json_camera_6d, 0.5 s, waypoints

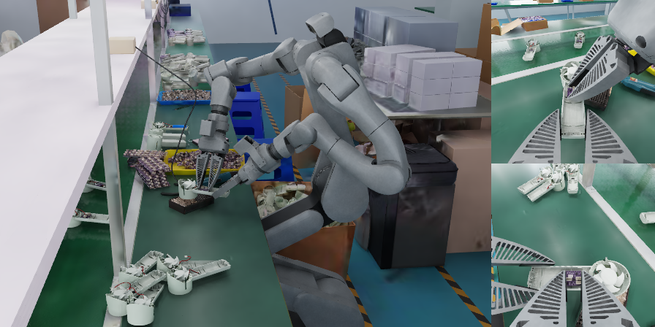R -133 71 1907, -18 97 -16, -94 -12 31, 26. L -85 91 1891, -72 52 46, 33 -33 88, 45. Base. Camera 822, 0 -94 -34
{"right": {"position": [-0.133, 0.071, 1.907], "rotation": [-0.278, -0.208, -0.938, -0.944, -0.121, 0.306], "gripper": 0.026}, "left": {"position": [-0.085, 0.091, 1.891], "rotation": [-0.611, -0.789, -0.060, 0.334, -0.326, 0.884], "gripper": 0.045}, "base": [0.000, 0.000, 0.000]}

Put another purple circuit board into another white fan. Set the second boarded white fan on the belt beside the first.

{"right": {"position": [-0.133, 0.072, 1.907], "rotation": [-0.278, -0.209, -0.937, -0.944, -0.121, 0.307], "gripper": 0.000}, "left": {"position": [-0.085, 0.091, 1.891], "rotation": [-0.611, -0.789, -0.058, 0.335, -0.325, 0.885], "gripper": 0.000}, "base": [0.000, 0.000, 0.000]}
